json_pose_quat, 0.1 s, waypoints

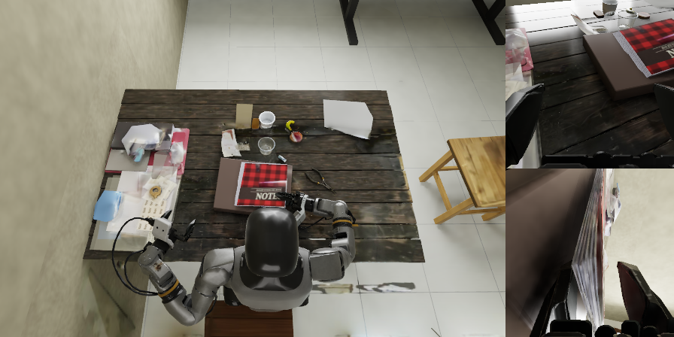R 282 -40 57, 32 92 -23, 8 21 97, 31. L 163 281 152, 89 -36 -28, -36 -93 4, 82. Camera -144 48 1091, 46 1 -89, 3 -100 1
{"right": {"position": [0.282, -0.040, 0.057], "rotation": [0.099, 0.132, 0.771, 0.614], "gripper": 0.031}, "left": {"position": [0.163, 0.281, 0.152], "rotation": [0.126, 0.789, -0.137, 0.585], "gripper": 0.082}}

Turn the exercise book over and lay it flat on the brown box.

{"right": {"position": [0.287, -0.036, 0.070], "rotation": [0.097, 0.129, 0.803, 0.573], "gripper": 0.043}}
